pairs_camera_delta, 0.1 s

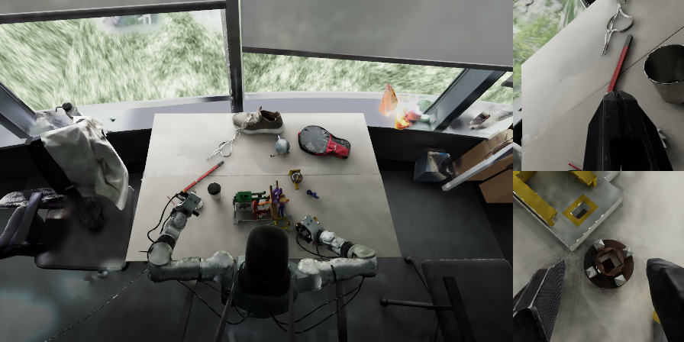R 198 250 1144, -52 -12 84, 69 -64 34, 58. L -254 91 1068, 18 -60 78, 76 59 27, 0. Camera 1154, 2 -46 -89

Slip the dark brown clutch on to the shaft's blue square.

R: position x=+0 y=-2 z=+7 rotation rx=+0.0 ry=+0.5 rz=+0.6 grip=+1 | L: position x=+0 y=+0 z=+0 rotation rx=+0.0 ry=+0.1 rz=+0.0
